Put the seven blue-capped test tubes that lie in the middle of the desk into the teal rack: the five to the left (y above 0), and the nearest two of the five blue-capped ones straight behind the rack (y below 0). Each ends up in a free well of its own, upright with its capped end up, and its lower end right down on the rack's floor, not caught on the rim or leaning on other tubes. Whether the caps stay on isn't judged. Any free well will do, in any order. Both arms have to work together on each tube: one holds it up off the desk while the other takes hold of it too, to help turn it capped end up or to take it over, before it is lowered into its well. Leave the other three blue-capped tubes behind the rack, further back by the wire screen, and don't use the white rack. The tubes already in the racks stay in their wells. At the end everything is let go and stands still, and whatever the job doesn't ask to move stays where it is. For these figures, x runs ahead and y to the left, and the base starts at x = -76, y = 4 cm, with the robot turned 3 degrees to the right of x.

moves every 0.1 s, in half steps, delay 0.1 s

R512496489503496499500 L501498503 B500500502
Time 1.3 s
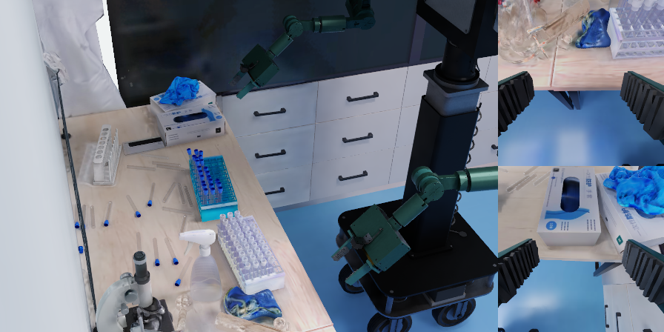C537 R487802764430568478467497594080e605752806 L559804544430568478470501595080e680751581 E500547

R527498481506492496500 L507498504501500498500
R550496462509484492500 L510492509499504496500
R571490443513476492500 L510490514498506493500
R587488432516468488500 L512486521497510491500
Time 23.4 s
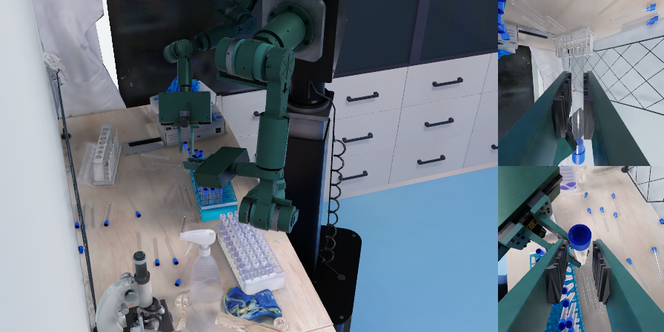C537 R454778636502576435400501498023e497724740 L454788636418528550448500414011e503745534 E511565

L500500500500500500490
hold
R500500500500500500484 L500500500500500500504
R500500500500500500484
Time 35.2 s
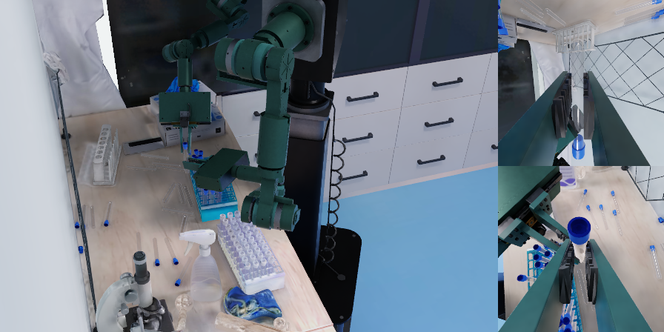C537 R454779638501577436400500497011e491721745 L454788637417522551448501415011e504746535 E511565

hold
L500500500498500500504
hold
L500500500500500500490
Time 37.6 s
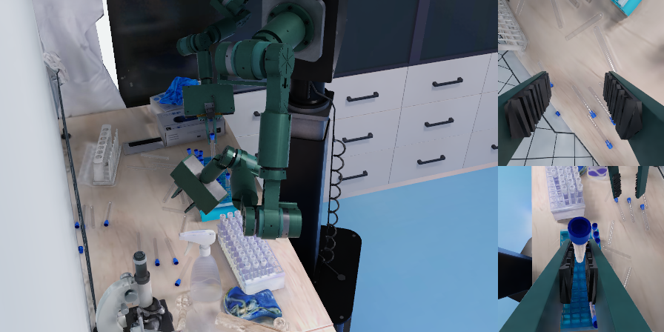C537 R474780651510577437401500483011e493728762 L451802606457583535572555458048e504734513 E511565

R516548512502492500490 L481530472509446454500
R508552504502492500490 L479532470507442456500
R504544502 L481538472505440456500
R502534500 L481542474501440458500
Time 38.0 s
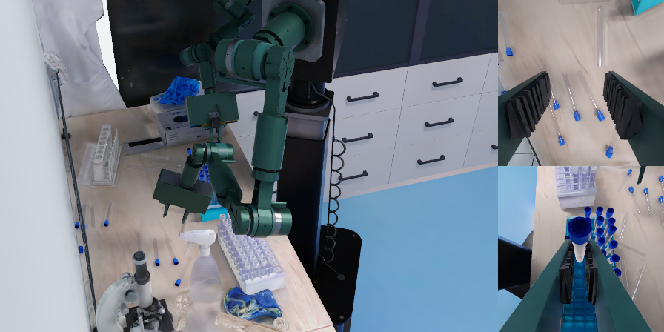C537 R477791653514578439403500477011e496731763 L447810599475593525596527496048e499738518 E511565

R502528500 L486546480497446464500
R502524500 L490548486495450468500
R502514500 L494538494498468480500
R502508500 L498530500500484492500
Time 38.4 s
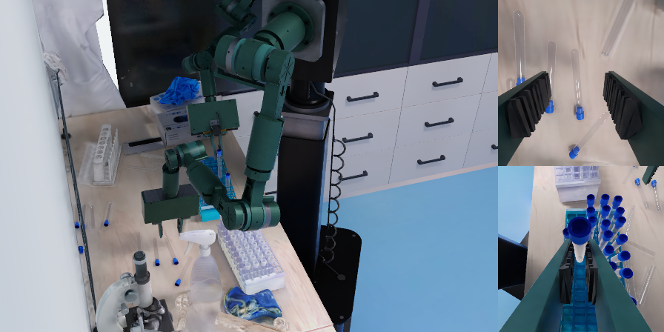C537 R477797654514578440403500477011e497732762 L444819594491598516595503532048e495743527 E512565

L500516500500492496500
hold
hold
hold
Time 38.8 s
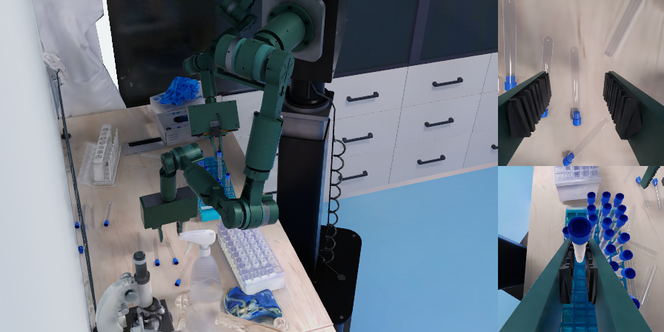C537 R477798653514578440403500477011e498732761 L444822594493599516593500536048e494743529 E512565

hold
R498504500 L500504500500498500477
R498510498498500502490 L498508498500498500477
R498520498 L496516496500498500486
R500530500500500504490 L496524496
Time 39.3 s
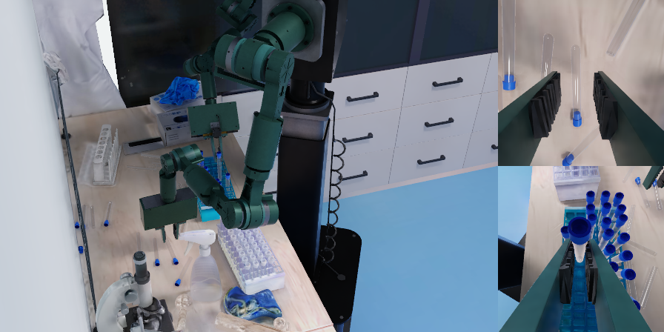C537 R477800653514578439403499477011e498733761 L443824594493599516593500537028e494744530 E512565

R500542500 L498530498
R500550498 L498534498500498498500
R502544498 L500528500
R502536498 L500520502
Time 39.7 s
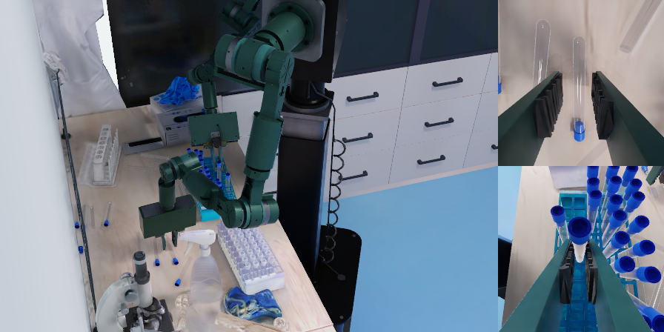C537 R477809653512578439403497477011e501734759 L443830593494599515592500538026e494744531 E512565

R500524498 L500512502
R500512498 L500508500
R500504500 L500504500
hold
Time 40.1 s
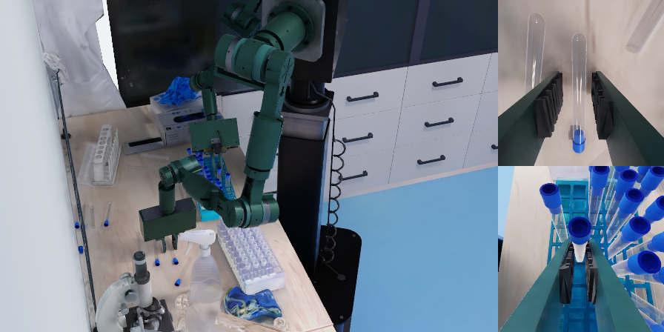C537 R477814653513578439403497477011e502735756 L442833593494599516592500538025e494744531 E512565

hold
hold
R500500500500500500514 L500500500500498500481
R500500500500500500512 L500500500500498500481
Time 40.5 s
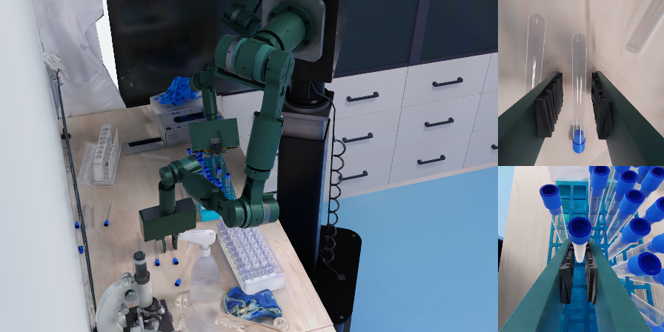C537 R477814653513578439403497477013e502735756 L442833593494599516592500539021e494744531 E512565

R500500500500500500507 L502500500500500500490
hold
hold
hold
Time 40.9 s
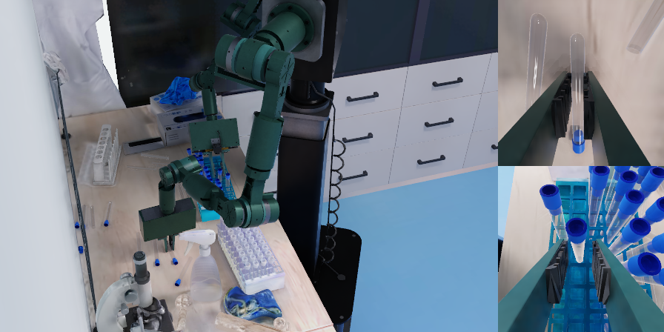C537 R477814653513578439403497477023e502735756 L442833593493599516592500539011e494744532 E512565

hold
hold
hold
hold
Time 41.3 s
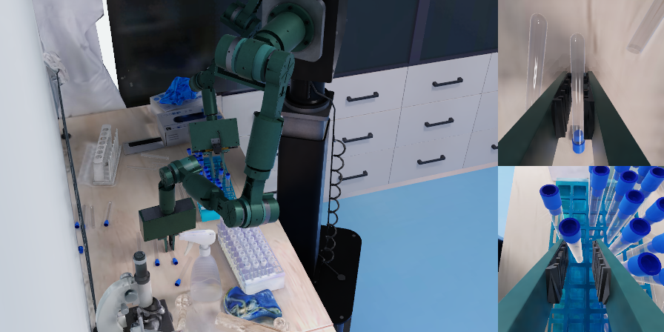C537 R477814653513578439403497477023e502735757 L442833593493599516592500539011e494744531 E512565

R500498502 L500484500
R500496506 L498468500
R496490514 L500446504500526514490
R494484520 L498426510503550526490
R494470522 L500432516503560532504
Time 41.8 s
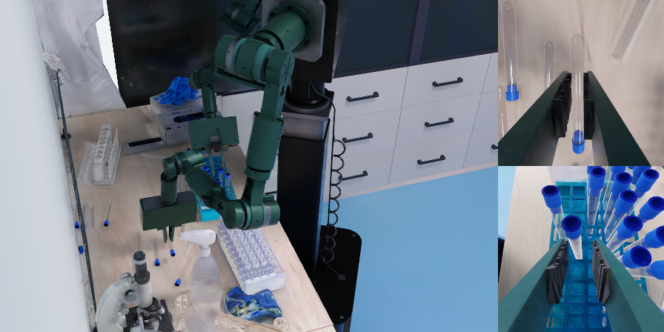C537 R476812655512578439403497477023e502735759 L442823595489598518596506526011e495743528 E512565

R496460522 L498442522501562536500
R496450512500502500500 L503450526497562540490
R498444504 L503454528495560542490
R490444496500504500500 L505460530493558544504
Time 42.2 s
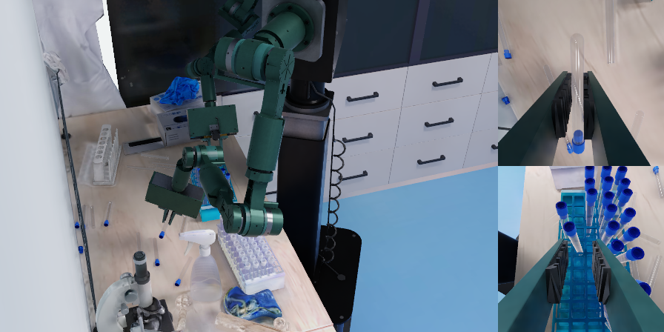C537 R476803658512578439402498478023e499734765 L442811601472592527592534479011e495737518 E512565

R484446490500506500500 L505464534491558546500
R476452485500508500500 L509468536487554548490
R468456481500508500500 L511470536485552552490
R465456477498508500500 L513472538483550554504
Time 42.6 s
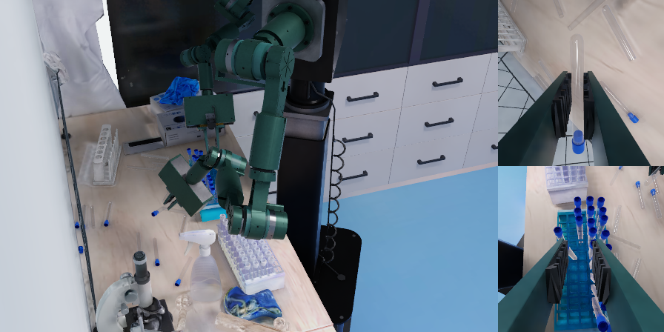C537 R472792655510578438401498483023e496731765 L443803608453581536556559442011e497735514 E512565

R463458475498508500500 L513474540481546554500
R463462475500508498500 L513476540477542557490
R463460475500510498500 L515476542475540559490
R463460477498508500500 L515476544473536561504
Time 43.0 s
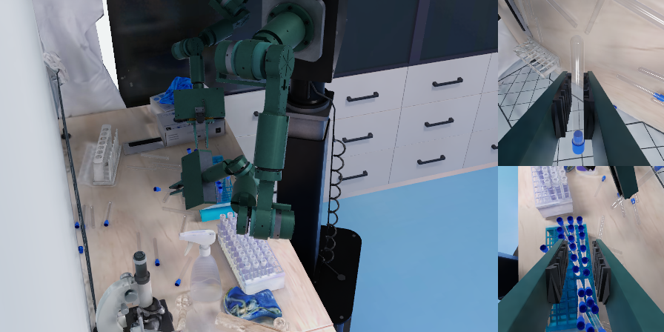C537 R464783650506577437401499490023e492727760 L446797617436563544505561421011e501736516 E512565

R465464477498508500500 L515476544473532563500
R472468479500506500500 L517474548471526563490
R476472483500504500500 L519476550469522565490
R480478486 L519476552471518561504
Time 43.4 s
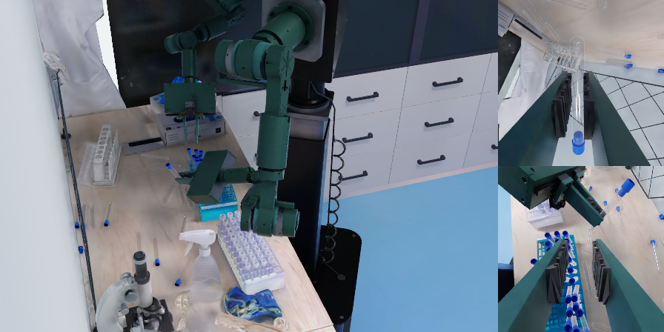C537 R457776645503577436400499495023e488723755 L450793627422539549462533414011e504740523 E512565

R484482490500502500500 L517476550473512555500
R490486492 L515482538483508538490
R494492494 L511488526489504524490
R498496498 L504494512494500512504
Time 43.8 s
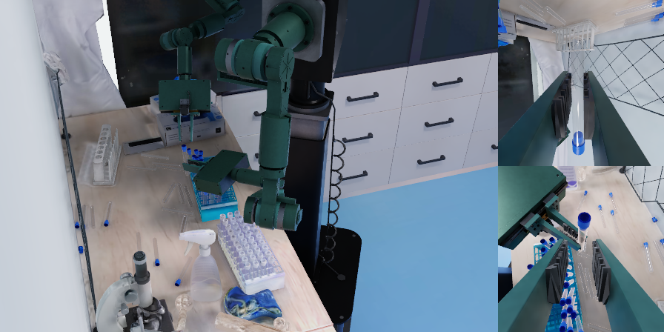C537 R454772643502577436400500496023e487720752 L453789636416519551448502414011e505745534 E512565

L500498502
L500498500500500500490
hold
L498500500500500500504
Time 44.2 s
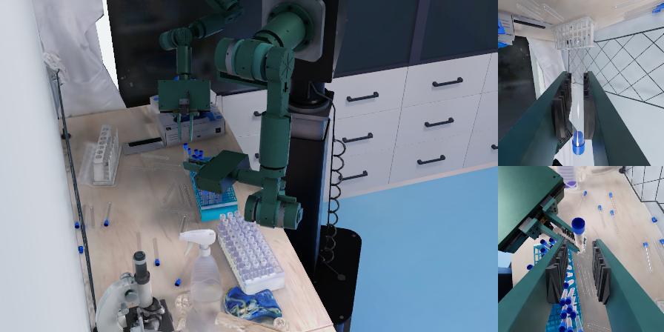C537 R454772643502577436400500496023e487720752 L454788637416517551448499414011e506746536 E512565

hold
L500498500500500500490
R502506496
R504512490498502500500 L500500500500500500504
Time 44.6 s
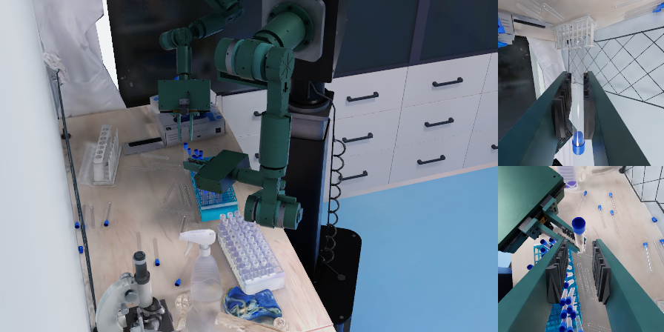C537 R454772643502577436400500496023e487720752 L454788637416517551448500414011e506746536 E512565

R506524480
R507534472498500498500 L500500500500500500490
R505526476
R504518482 L500500500500500500504
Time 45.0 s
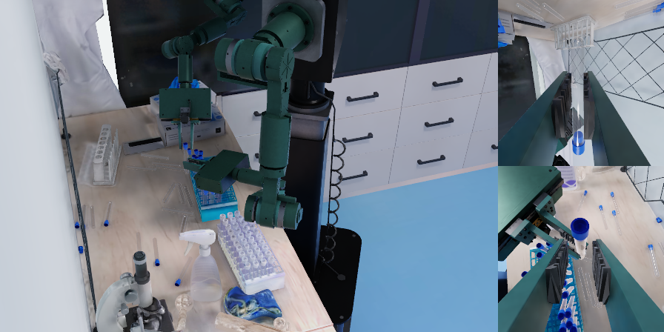C537 R454778639502576435400500497023e489720748 L454788637416517551448500414011e506746536 E511565

R502510490
L500500500500500500490
hold
L500500500500500500504
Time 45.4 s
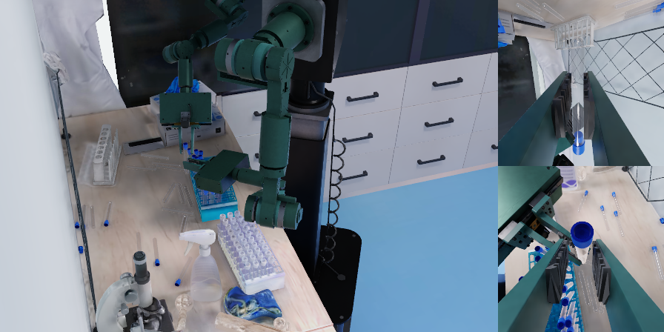C537 R455779637502576435400500497023e489720746 L454788637416517551448500414011e506746536 E511565

R500498500500500500484
R500498500500500500484 L500500500500500500490
R498500500500500500492
L500498500500500500504
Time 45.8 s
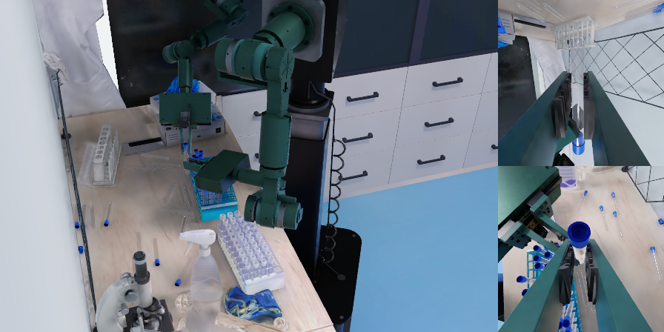C537 R454780637502576435400499497012e489720746 L454788637416517551448500414011e506746536 E511565

hold
L500500500500500500490
hold
L500500500500500500504
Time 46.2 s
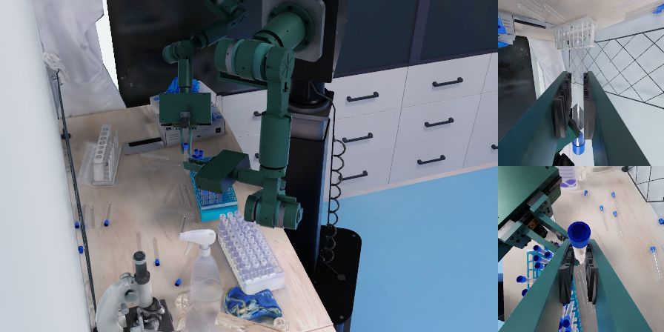C537 R454780637502576435400499497012e489720746 L454788637416517551448500414011e506746536 E511565

hold
L500500500500500500490
L504498498500500500537
L508498496500500500538
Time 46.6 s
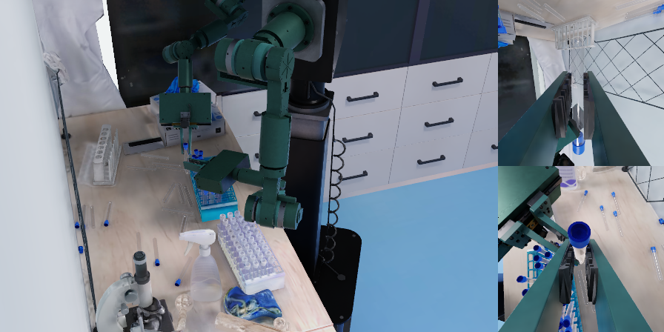C537 R454780637502576435400500497011e490720746 L454788637416517551448500415014e506746536 E512565

L531496475508498486530
L555492459515496474518
R502500502 L531506445527492455507
R504500502 L499520436535486439500
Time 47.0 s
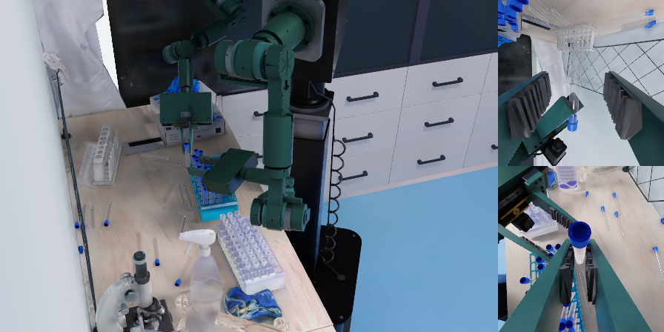C537 R455779637502576435400501497011e490721746 L461787631418525551451515414047e509743529 E511565

R512502510500498500490 L479526440533480437500
R520500516 L469528451533478437500
R529502525502496502490e497510538 L465526459531474437500
R535502531502494502490e495510544 L463524461529470439500
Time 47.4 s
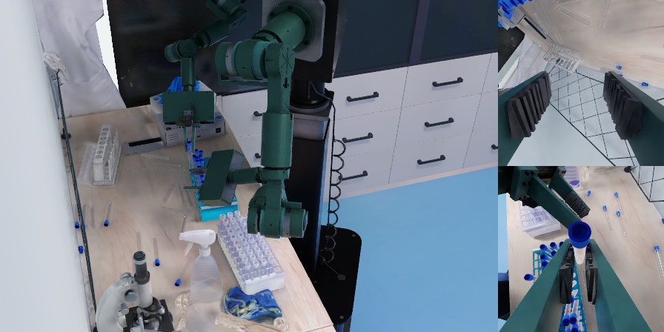C537 R458779639503576435400500496011e490722750 L456792619428550548482554418047e507736516 E512565

R543502539502492500490 L465524461527464439500
R547500543502490500490 L467524461523462440500
R553504545502490500490 L469526465521458442500
R553504547502490502490 L467526465519456442500
